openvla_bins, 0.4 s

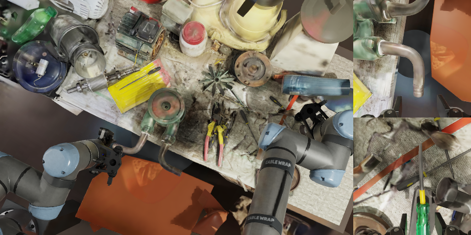R 414 84 1219, -4 22 97, 86 -49 15, 40. L -206 98 1172, 22 -1 98, -25 97 6, 50. Camera 1278, 0 -15 -99

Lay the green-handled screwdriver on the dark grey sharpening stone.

128 126 112 127 128 128 147 128 128 128 128 128 128 146
